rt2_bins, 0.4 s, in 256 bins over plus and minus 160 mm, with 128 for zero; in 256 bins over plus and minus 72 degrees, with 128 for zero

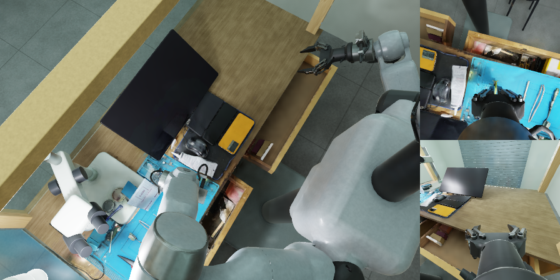R 292 -453 85, 75 31 -58, 37 -93 -1, 89. L 371 225 25, -1 0 -100, -28 96 0, 11. Camera 248 258 1059, 16 -24 -96, -83 -55 0

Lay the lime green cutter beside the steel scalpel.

0 128 128 128 128 128 128 0 129 128 139 128 128 128 255
